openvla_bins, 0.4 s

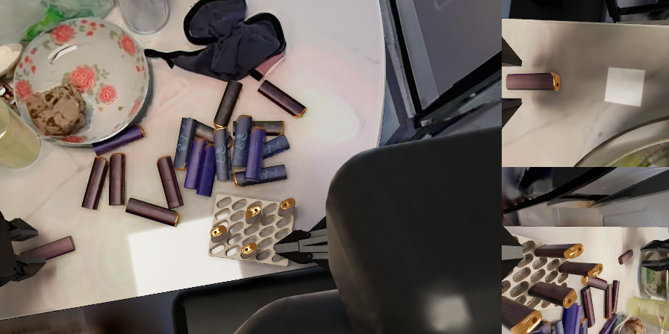R 52 113 840, -83 16 54, -5 -98 21, 0. L -297 110 810, 23 14 96, -33 -92 21, 33. Camera 874, 0 -22 -97

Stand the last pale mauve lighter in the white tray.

128 128 128 128 128 128 0 129 129 129 128 128 128 82
